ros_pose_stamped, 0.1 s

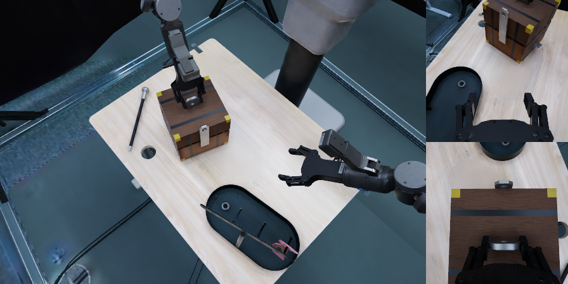R 454 -61 186, 16 48 -86, 95 -32 0, 44. L 406 258 205, 32 -78 -54, -93 -37 -1, 71. Camera 731 332 879, -30 -33 -90, -74 67 0
right_pose: {position: {x: 0.4544, y: -0.0614, z: 0.1862}, orientation: {x: -0.784, y: -0.562, z: -0.214, w: 0.153}}
right_gripper: {position: 0.0440}
left_pose: {position: {x: 0.4060, y: 0.2577, z: 0.2053}, orientation: {x: 0.725, y: -0.493, z: 0.400, w: 0.268}}
left_gripper: {position: 0.0709}

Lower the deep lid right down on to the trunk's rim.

right_pose: {position: {x: 0.4544, y: -0.0622, z: 0.1809}, orientation: {x: -0.785, y: -0.561, z: -0.214, w: 0.153}}
right_gripper: {position: 0.0000}
left_pose: {position: {x: 0.4060, y: 0.2579, z: 0.2054}, orientation: {x: 0.725, y: -0.493, z: 0.401, w: 0.268}}
left_gripper: {position: 0.0715}
